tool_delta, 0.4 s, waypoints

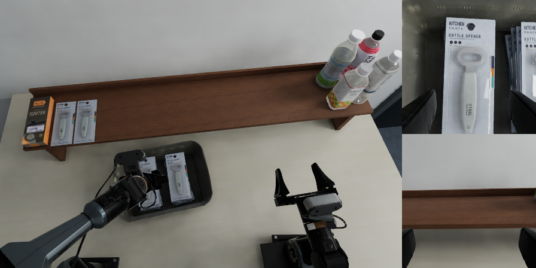R 275 660 226, -17 -1 99, 98 3 17, 100. L -161 780 236, -3 91 41, 98 -5 18, 66. Camera 902, 2 89 45, 100 -2 0

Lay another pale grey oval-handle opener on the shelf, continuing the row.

R500500500 L488499549505494504501
